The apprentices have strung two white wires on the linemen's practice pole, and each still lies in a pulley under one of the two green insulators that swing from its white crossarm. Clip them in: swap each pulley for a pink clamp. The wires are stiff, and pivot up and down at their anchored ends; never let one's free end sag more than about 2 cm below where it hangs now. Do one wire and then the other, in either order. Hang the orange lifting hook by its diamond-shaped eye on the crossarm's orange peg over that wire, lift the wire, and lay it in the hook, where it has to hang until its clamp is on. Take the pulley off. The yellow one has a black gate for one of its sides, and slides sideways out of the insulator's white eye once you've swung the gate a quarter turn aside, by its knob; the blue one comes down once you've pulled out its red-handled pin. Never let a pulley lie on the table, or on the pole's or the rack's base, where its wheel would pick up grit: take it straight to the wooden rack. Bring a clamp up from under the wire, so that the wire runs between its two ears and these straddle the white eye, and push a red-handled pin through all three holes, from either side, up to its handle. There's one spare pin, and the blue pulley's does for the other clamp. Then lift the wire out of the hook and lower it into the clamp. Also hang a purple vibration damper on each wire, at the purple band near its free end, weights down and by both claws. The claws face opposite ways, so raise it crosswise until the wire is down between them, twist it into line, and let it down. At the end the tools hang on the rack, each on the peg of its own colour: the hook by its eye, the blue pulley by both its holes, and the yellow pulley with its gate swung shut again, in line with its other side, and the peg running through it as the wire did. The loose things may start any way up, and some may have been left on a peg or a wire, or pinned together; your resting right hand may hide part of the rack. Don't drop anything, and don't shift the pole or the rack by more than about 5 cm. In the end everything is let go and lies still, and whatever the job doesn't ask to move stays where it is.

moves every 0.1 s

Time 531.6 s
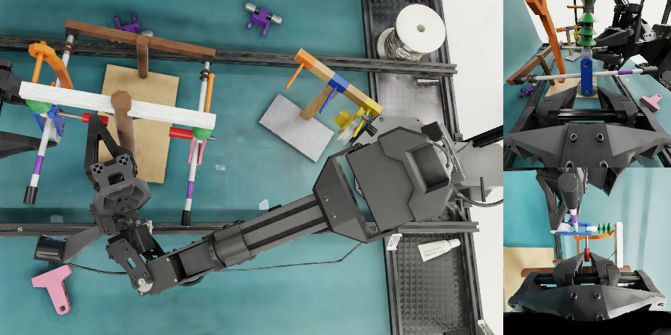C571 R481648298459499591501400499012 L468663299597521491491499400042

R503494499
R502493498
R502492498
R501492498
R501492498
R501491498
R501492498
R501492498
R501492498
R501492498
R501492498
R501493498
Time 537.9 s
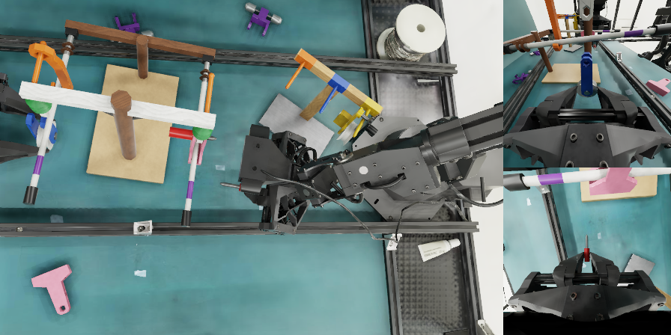C571 R540678282457590505515501599012 L462677300597520491491500400042

R502523502500500497490 L498501499
R502521503501500497490 L498501499
R503521502501500496490 L498501499
R503521503501500496490
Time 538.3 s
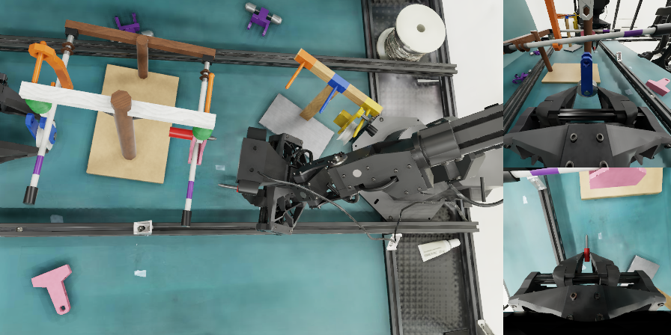C571 R540681283457590506515501599012 L462677299597521491491500400042

R503522502501500496490
R503519502501499496490
R504516502501499496490
R504514502501500496490
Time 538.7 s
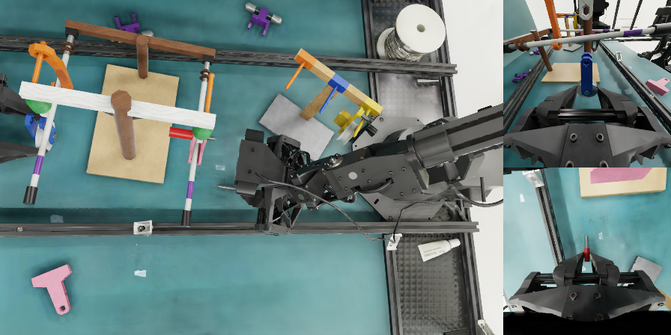C571 R540682283457590506515501599012 L462677299597521491491499400042

R504513502500500497490
R504513502500500497490
R504513502500500496490
R504512502501500496490
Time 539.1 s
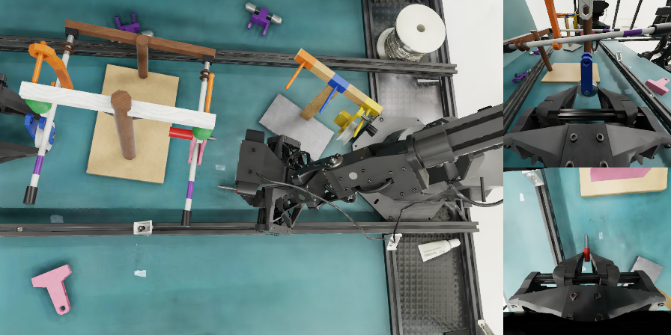C571 R540683283457590505515501599012 L462677299597521491491499400042

R504512502501500496490
R503512502501500496490
R503512502501500497490
R503512502501500497490
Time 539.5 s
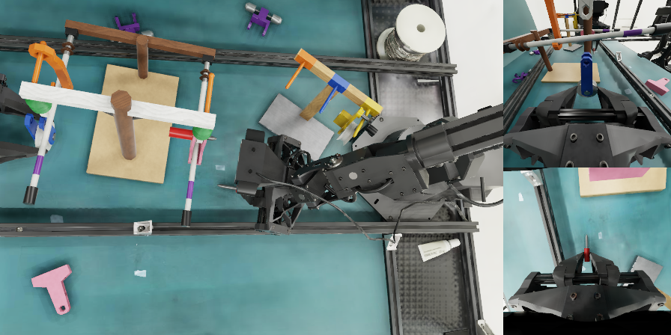C571 R540683283457590506515501599012 L462677299597521491491499400042

R503512502500500496490
R503512501500500496490
R503512501500500496490
R503512502501500497490
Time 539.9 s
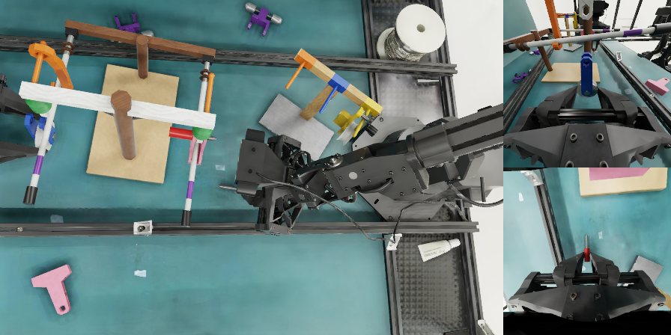C571 R540683283457590506515501599012 L462677299597521491491499400042

R503512502501499497490
R502512501501499497490
R503512502500500496490
R503512502501500496490
